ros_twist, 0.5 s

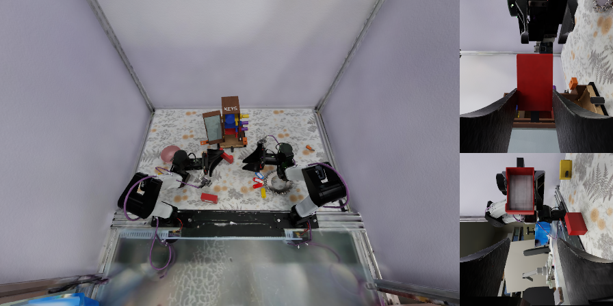R 227 -56 179, 9 100 -2, 2 -2 -100, 74. L 260 57 202, 7 -100 2, 2 -1 -100, 49. Camera -173 -1 957, 51 2 -86, 1 -100 -2

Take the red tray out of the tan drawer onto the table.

right_twist: {linear: {x: 0.001, y: -0.002, z: -0.001}, angular: {x: -0.01, y: 0.01, z: -0.01}}
right_gripper: {position: 0.075}
left_twist: {linear: {x: 0.000, y: -0.023, z: -0.009}, angular: {x: 0.00, y: 0.01, z: 0.01}}
left_gripper: {position: 0.006}
